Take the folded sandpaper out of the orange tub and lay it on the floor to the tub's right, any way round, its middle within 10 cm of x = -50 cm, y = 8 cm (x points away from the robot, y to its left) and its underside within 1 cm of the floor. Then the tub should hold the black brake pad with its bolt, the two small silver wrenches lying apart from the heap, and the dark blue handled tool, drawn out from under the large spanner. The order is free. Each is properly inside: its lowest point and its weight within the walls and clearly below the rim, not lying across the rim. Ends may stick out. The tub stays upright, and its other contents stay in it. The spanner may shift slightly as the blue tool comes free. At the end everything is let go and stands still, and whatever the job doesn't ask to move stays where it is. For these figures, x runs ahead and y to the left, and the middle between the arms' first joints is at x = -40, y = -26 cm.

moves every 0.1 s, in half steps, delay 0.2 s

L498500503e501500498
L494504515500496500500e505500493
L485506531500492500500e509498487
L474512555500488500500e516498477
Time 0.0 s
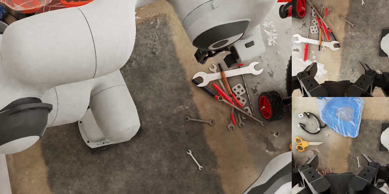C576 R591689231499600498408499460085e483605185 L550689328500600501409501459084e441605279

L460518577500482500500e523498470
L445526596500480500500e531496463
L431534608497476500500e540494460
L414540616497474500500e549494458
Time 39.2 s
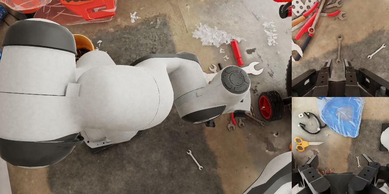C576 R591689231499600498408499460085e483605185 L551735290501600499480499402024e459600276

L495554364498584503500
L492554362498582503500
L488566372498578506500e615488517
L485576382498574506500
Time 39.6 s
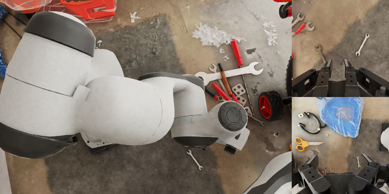C576 R591689231499600498408499460085e483605185 L550740273503600501442502419024e464599278

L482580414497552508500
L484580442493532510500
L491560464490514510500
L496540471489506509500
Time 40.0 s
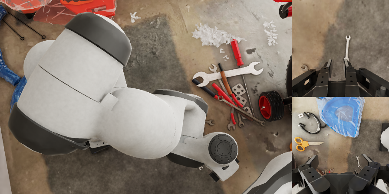C576 R591689231499600498408499460085e483605185 L546750262504600505419506441024e476598279

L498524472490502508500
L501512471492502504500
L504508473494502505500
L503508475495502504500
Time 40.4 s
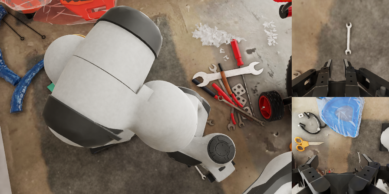C576 R591689231499600498408499460085e483605185 L546753261502600503419503441024e484598281

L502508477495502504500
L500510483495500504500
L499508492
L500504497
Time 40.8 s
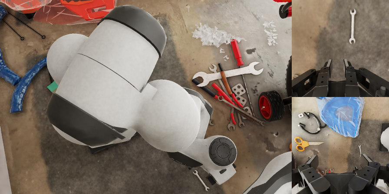C576 R591689231499600498408499460085e483605185 L546753258501600501418501443024e486598282

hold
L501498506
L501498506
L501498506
